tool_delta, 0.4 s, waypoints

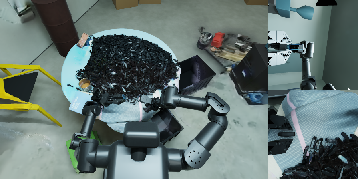R 115 1115 535, -30 92 26, 29 -18 94, 25. L -57 962 527, 91 -40 -14, -18 -7 -98, 16. Camera 1174, 2 85 53, 100 -2 0

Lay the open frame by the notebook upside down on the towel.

R635482417508550511501 L500500500500500500484
